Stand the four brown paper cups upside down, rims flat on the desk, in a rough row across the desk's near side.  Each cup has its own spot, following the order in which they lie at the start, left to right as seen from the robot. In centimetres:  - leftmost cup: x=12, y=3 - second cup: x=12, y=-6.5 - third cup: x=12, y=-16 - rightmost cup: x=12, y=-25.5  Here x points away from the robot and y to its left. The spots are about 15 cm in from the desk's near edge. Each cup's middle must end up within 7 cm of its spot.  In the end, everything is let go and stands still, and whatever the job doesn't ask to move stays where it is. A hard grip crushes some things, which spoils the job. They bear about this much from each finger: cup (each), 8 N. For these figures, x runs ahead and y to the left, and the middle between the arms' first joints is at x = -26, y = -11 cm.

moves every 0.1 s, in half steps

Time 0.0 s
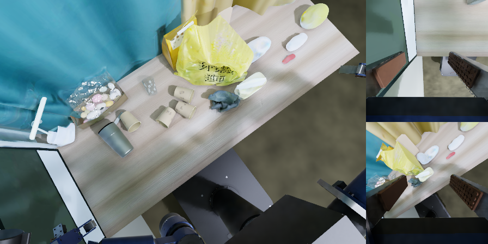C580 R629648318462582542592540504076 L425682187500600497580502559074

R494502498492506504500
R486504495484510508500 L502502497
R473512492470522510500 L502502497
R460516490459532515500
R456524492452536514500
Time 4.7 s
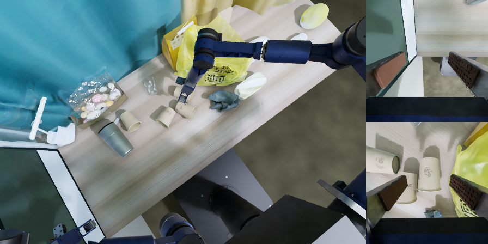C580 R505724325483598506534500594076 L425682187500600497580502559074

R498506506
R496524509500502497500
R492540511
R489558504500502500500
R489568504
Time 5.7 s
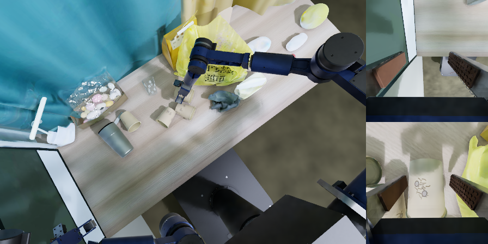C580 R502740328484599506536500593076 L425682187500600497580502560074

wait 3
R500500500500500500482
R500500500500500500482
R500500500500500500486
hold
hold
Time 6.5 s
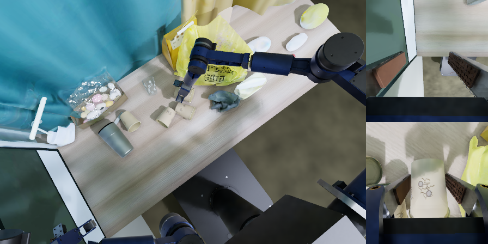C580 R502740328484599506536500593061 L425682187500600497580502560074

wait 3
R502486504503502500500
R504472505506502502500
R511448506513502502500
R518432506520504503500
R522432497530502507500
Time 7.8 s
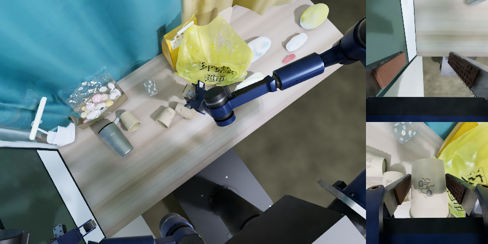C580 R512716322469578555547463580061 L425682187500600497580502560074

R527484450533498532500
R525490444529498539500
R525494444522498541500
R521500441516498539500
R521508448510500540500
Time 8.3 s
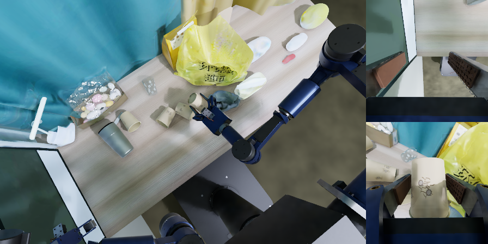C580 R517712312448549570560464571061 L425682187500600497580502560074

R521516448506500539500
R525528459501502536500
R525538466498504533500
R530544477499504532500
R533548482499502532500
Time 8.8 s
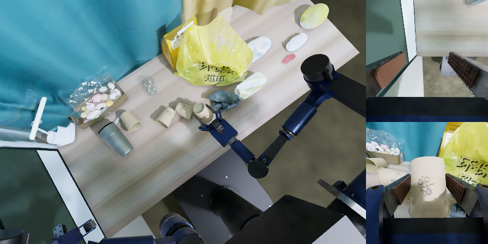C580 R523718302436526572571486569061 L425682187500600497580502560074

R536546489501500528500
R534540491502500524500
R526528495502500517500
R518518496502498511500
R510510500
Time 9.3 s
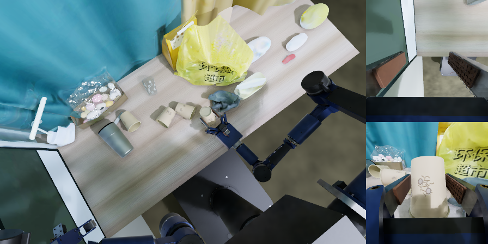C580 R530726300431511572572500569061 L425682187500600497580502560074

R504504501
hold
hold
R502502497
R505504494
R511510488
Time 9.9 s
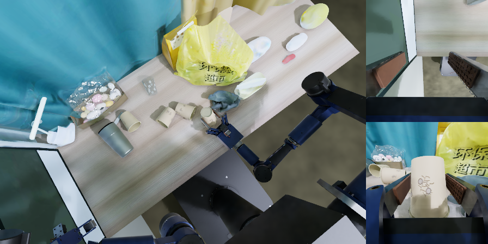C580 R530726300431511572572500569061 L425682187500600497580502560074

R516512485
R520514480
R521516478
R520516480
R519514482
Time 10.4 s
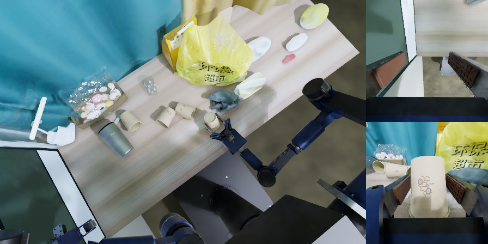C580 R535729295431510571572500570061 L425682187500600497580502560074

R515510486
R512508491
R506506495500500500514
R502504497500500500514
R501500498500500500511
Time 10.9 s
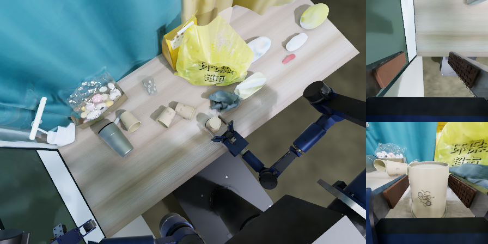C580 R537731293431510571572500570073 L425682187500600497580502560074

hold
hold
hold
R506490495 L501502516496500499500
R511478488 L500506530494498498500
R520458477 L502514561488498496500
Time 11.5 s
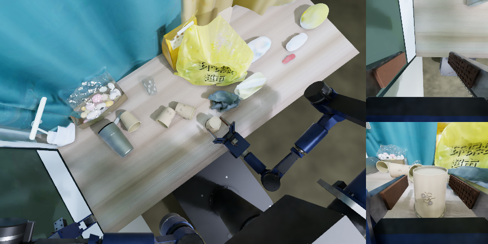C580 R539728290431510571572501570074 L425683192501600493579503561074

R530440470500502500500 L505520586482498497500
R543434472 L510526600480500497500
R552432477500502503500 L514530605478498499500
R568448486 L517534605480498503500
R578462489 L519534604484500505500
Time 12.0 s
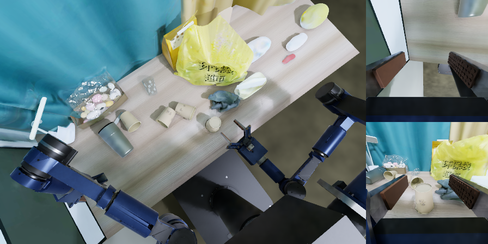C580 R552711285432509572573501569074 L429691220501597476577514562074

R573484489 L521534603486502505500
R564502488498500496500 L520534600488502506500
R546508489 L520534597490500510500
R529510494500498497500 L521534596493500512500
R512506497 L522534591499502512500
